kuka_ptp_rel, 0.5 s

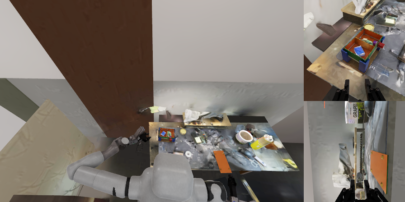R joints -54 5 49 -85 103 38 48, 134 -546 69, 98 -20 1, 1 0 -100, 18. L joints -75 78 104 -120 -66 8 -10, 409 126 159, 47 -72 -50, -84 -55 0, 32. Camera -63 66 1197, 65 3 -76, 4 -100 -1

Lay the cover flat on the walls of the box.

R: PTP_REL {A1 3.58, A2 1.97, A3 -2.58, A4 7.35, A5 -3.84, A6 -1.65, A7 4.86}
R: GRIP(17.7)
L: GRIP(32.1)
